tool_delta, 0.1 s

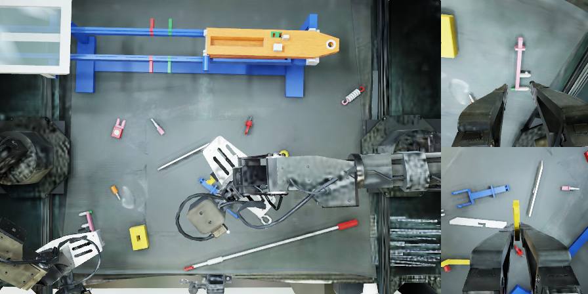R 1 638 -46, -36 93 -9, -64 -17 75, 5. L -322 763 -200, -3 100 -4, -94 -4 -34, 26. Camera 839, 0 100 2, 100 0 0

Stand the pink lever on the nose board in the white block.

R500500500500500500495 L497502513502499505499
